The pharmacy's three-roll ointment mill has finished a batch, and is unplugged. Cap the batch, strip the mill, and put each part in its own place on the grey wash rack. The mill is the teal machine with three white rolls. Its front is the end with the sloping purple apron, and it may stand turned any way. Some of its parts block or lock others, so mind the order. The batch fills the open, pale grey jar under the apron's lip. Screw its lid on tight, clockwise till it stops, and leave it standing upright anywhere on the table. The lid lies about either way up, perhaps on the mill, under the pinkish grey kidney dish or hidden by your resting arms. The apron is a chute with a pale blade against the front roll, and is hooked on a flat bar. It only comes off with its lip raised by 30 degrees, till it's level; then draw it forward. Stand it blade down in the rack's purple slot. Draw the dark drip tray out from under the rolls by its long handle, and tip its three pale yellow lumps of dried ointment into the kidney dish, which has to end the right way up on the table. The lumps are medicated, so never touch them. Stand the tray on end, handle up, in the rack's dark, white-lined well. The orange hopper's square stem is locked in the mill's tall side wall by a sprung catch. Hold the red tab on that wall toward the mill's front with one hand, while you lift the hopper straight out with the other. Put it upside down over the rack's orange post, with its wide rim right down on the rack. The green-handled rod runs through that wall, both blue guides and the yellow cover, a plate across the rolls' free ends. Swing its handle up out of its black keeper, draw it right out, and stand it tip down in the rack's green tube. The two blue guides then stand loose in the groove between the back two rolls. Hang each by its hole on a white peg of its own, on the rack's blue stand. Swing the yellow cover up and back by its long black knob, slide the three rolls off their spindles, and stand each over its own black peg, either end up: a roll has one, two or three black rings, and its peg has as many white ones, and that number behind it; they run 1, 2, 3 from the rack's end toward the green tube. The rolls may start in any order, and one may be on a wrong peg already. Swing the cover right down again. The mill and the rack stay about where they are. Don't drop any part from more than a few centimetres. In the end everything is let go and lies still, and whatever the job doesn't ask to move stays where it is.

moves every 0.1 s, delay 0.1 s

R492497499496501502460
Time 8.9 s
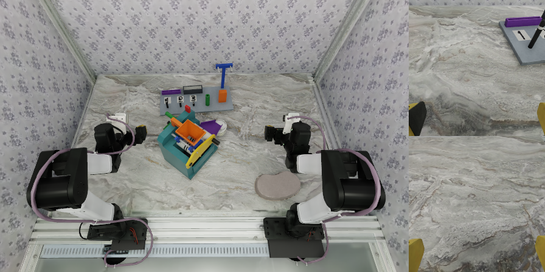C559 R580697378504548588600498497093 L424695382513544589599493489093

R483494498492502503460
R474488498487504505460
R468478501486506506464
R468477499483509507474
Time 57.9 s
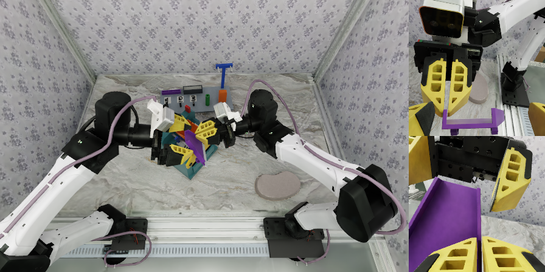C559 R493635332403504478477492597003 L492626324597525504508485402078

L502505506
L502503505
L501502502
hold
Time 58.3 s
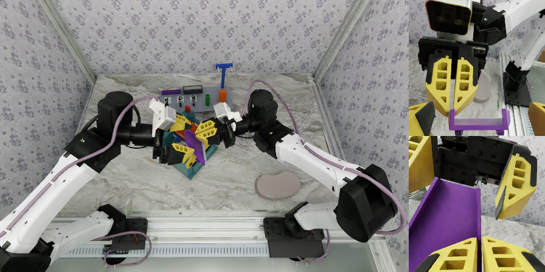C559 R493635332403504478477492597003 L492627326596526505510484402078

hold
hold
hold
L500499499500500500460
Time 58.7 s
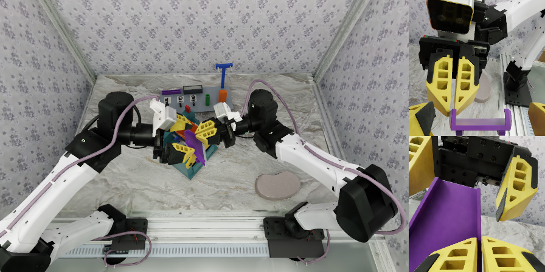C559 R493635332403504478477492597003 L492627326596526505510484402078

L500499499500500500460
L500499500500500500460
L500499499500500500460
L500499499500501500460
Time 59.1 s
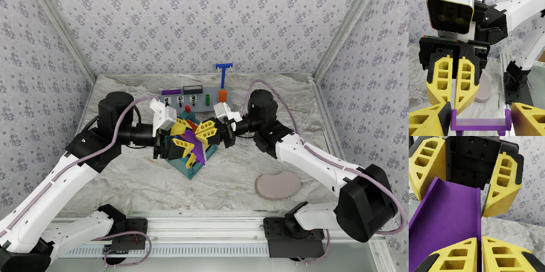C559 R493635332403504477477492597003 L492627326596526505510484402050

L500499499500500500460
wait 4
R500500500500501500540
R500500500500501500540
R500501500500501500530
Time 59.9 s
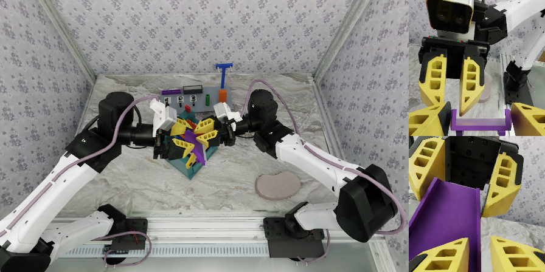C559 R493635332403504477477491597041 L493627326596526505510484402050

R500501500500501499506 L498499501
L498499501
hold
hold
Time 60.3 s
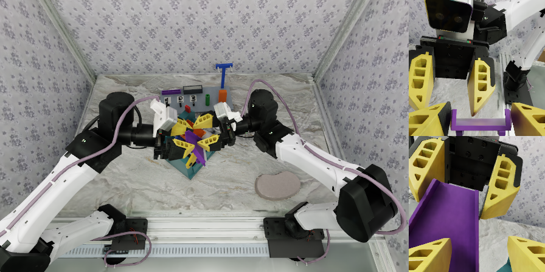C559 R493635332403504478477491597046 L493627326596527505510484402050

hold
R515500503
R529498507
R530498507
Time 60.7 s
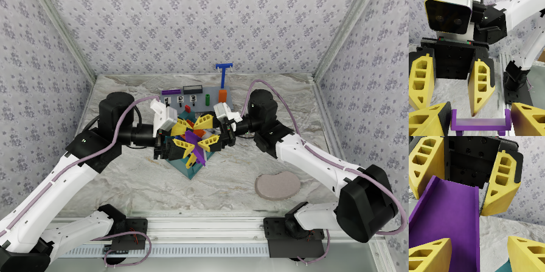C559 R494635332402504478478492597046 L493627326596527505510484402050

R534499505
R535502501499496500500
R526509510499499498500
R514513516499502496500
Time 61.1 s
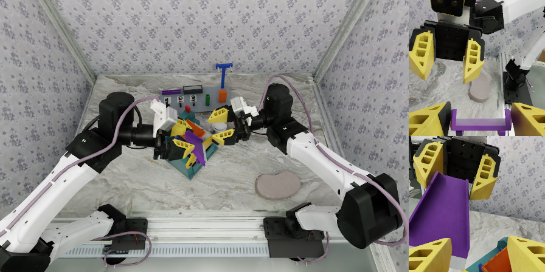C559 R506634338401505484483490598046 L492628325596527505510483402050

R502520523499504494500 L496497512501496501490
R498529533498506491500 L492496524501492502490
R498537539497508490500 L491494532502489503490
R500539542498510488500 L491495538503487504490
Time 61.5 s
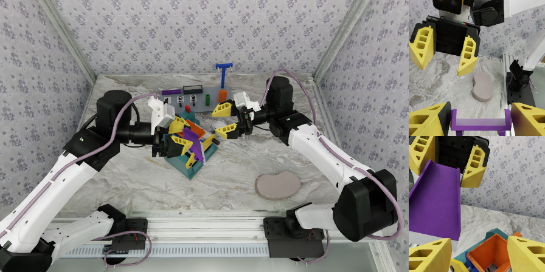C559 R506636344401509487486487598046 L491627329596527509514483402050

R501539541500510487500 L490497542503485506490
R501538543501510486500 L488497547503484507490
R502532531500507489500 L491499536503487506490
R502535531500507489500 L490499536503487506490
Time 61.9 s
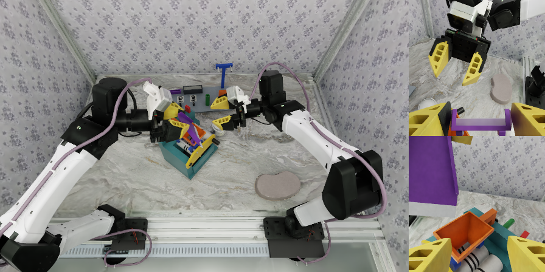C559 R505644356402521497494486599046 L488624341593530523528485405050

R502536533500507488500 L488499538502486506490
R501537540502508487500 L486496548503484507490
R502532531500506489500 L489498538503487506490
R501534530500506489500 L488500538502487506490
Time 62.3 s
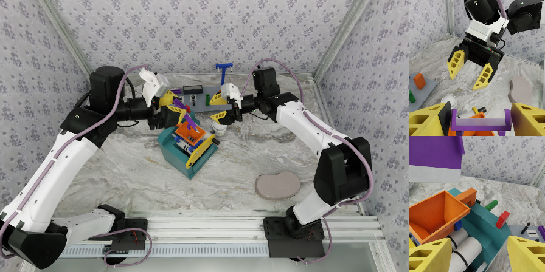C559 R504652367406533505499482598046 L484623353587534536542488410050

R499535532501506488500 L487500540501485506490
R497538538502506487500 L484497549501483507490
R498534528500505490500 L488498539501486506490
R498535527500505489500 L487501539500486506490
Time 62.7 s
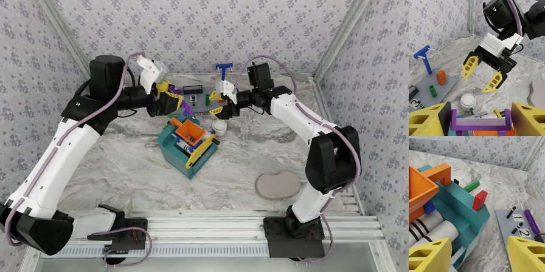C559 R504658376410541512503477597046 L481622362581538545552490415050

R496536529500505489500 L486502540499485505490
R493538536502506488500 L483501549499482506490
R494536526500504490500 L486503539499485505490
R493538524499504490500 L486505539499485505490
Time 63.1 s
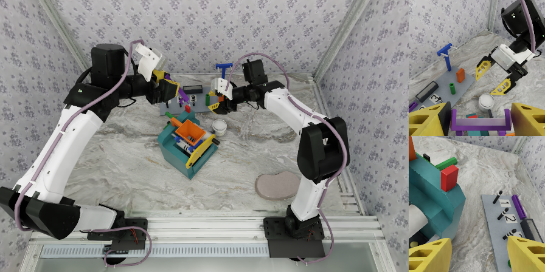C559 R504665387416551521507472596046 L477621375571542556564493424050

R491537527500504490500 L485507540498484505490
R488539534501504489500 L483507548498481505490
R491536524500503491500 L486507539498484504490
R491539523499503491500 L485512538497484504490
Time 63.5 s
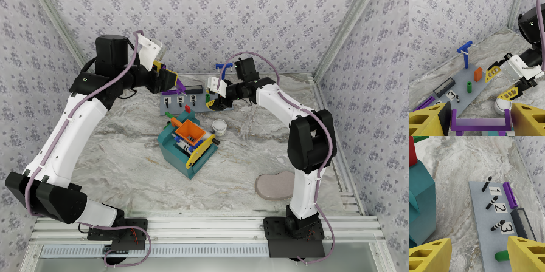C559 R502671395421556526508468594046 L475622383563546563572494431050

R491541524499503490500 L484513540497483504490
R486543532501503490500 L482514547497481505490
R490540522499502491500 L485513538497485504490
R495533509497501494500 L485517537496484504490
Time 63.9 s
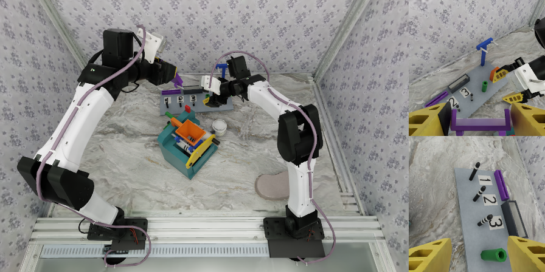C559 R499679405428562531509464593046 L471627395552551569582495443050

R498524501496500496500 L483520537496483504490
R498517500497500498500 L482523543496481505490
R497516499497500499500 L485520534497485504490
R497518498496499499500 L484523534497485504490
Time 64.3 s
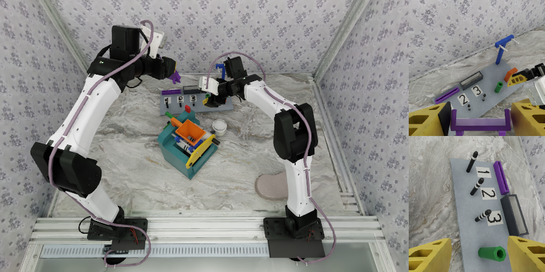C559 R499680406430564532509463593046 L469631403543555572588495452050

R496517498496499500500 L483525534497484505490
R497515498497499500500 L483527541497482505490
R497507498 L485524533498485504490
R498499499 L485528532497484504490
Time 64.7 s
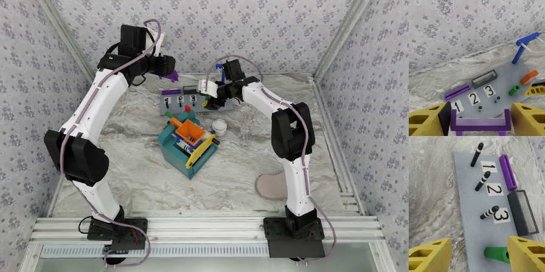C559 R499685406431566530508466594046 L466638412532560574593496463050

R499497499 L484529532498484504490
R499498499 L484532538499482504490
R499498499 L487527530499485504490
R499498499 L489527531501485503490
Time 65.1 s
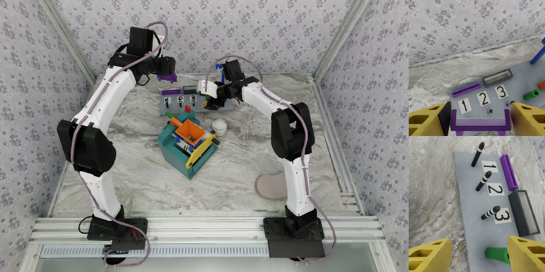C559 R499685406431566530508466594046 L463648419521565573597497474050

R499498499 L491525534503485503490
L493527539504484503490
L495532543505483502490
L497534541506483501490
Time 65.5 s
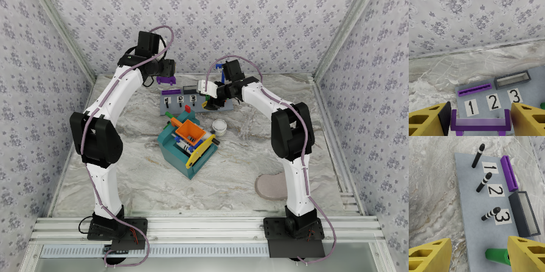C559 R498685406430566529508466594046 L460659427510568573599500487050

L497530538507483500490
L498517531508486500490
R501498500 L501511528509489500490
R500498500 L503508525509491500490
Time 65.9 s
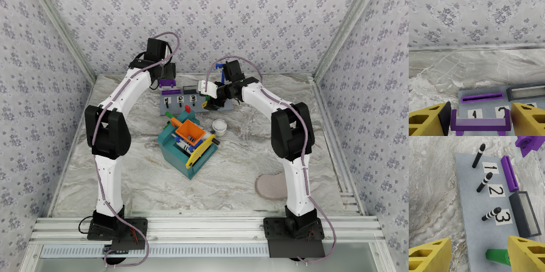C559 R498685405430566529508466594046 L458670434501569573600500499050

R500498500 L505510524509492500490
R500498500 L505513521507493501490
R500498500 L506512517506494501490
R500498500 L506510515506495502490
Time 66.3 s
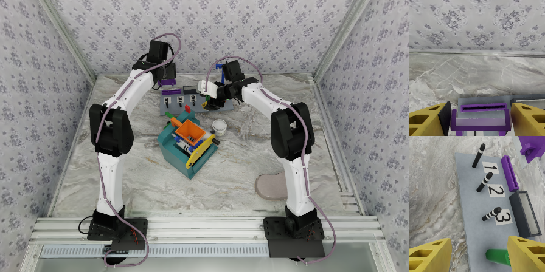C559 R498685405430566529508466594046 L458673437498567574600499504050

R500498500 L507507514506496502490
R500498500 L507507513505497502490
R500498500 L507510512504497502490
R500498500 L507512512504497502490
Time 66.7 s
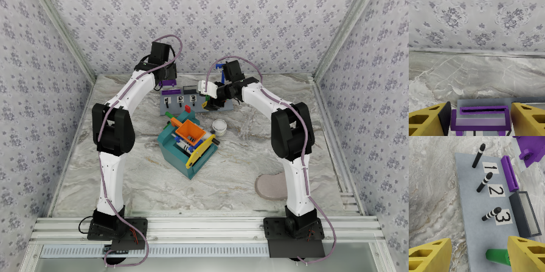C559 R498685405430566529508466594046 L458674438497567574600499505050

R500498500 L506511511504497502490
R500498500 L506508511504497502490
R500498500 L506505510505498502490
R500498500 L506504510505498502490
